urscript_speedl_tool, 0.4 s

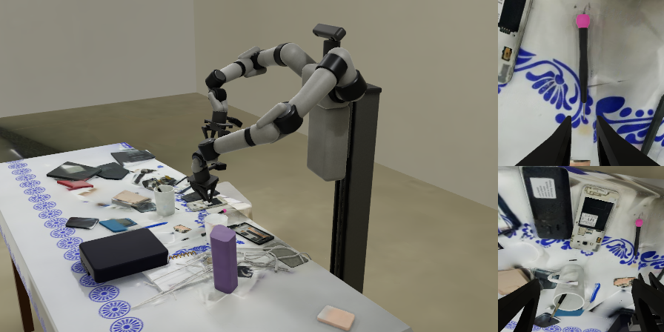R -130 634 1974, -15 98 -12, 68 1 -74, 74. L -150 777 1782, 16 97 20, 76 1 -65, 19. Camera 865, 0 34 94, 100 0 0

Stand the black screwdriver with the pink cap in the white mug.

speedl(in_tool([0.000, 0.000, 0.000, 0.00, 0.00, 0.00]), a=5) # right
rq_move(42) # right
speedl(in_tool([-0.008, 0.002, 0.038, -0.01, 0.04, -0.03]), a=5) # left
rq_move(198) # left
